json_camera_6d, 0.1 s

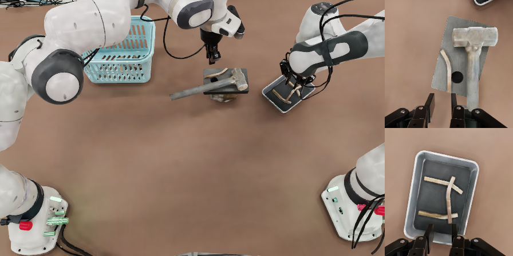R 379 -170 1157, 4 47 88, 77 55 -32, 28. L 67 -255 1106, 4 44 90, 26 87 -43, 29. Camera 1071, -1 -45 -89
{"right": {"position": [0.379, -0.170, 1.157], "rotation": [0.639, -0.691, 0.338, 0.769, 0.552, -0.323], "gripper": 0.028}, "left": {"position": [0.067, -0.255, 1.106], "rotation": [0.966, -0.248, 0.077, 0.257, 0.865, -0.430], "gripper": 0.029}}

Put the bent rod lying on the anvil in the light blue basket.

{"right": {"position": [0.388, -0.171, 1.156], "rotation": [0.619, -0.707, 0.342, 0.785, 0.551, -0.283], "gripper": 0.028}, "left": {"position": [0.086, -0.256, 1.111], "rotation": [0.965, -0.254, 0.070, 0.260, 0.866, -0.428], "gripper": 0.028}}
